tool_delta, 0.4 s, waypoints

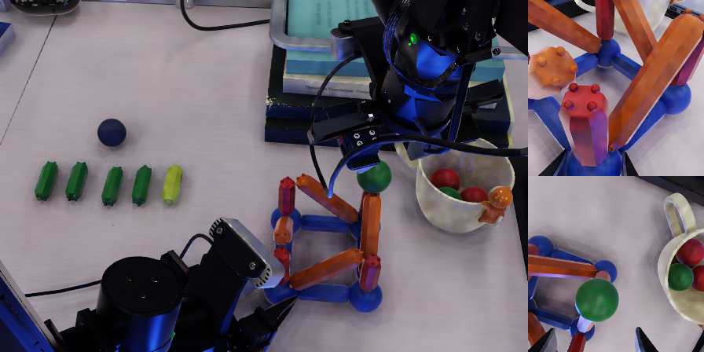R 113 468 407, -6 97 21, 96 0 29, 48. L 11 590 340, 72 37 59, 63 0 -78, 34. Camera 609, 0 77 64, 100 0 0

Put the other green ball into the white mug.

R504498535499502501501 L500497500502500500466
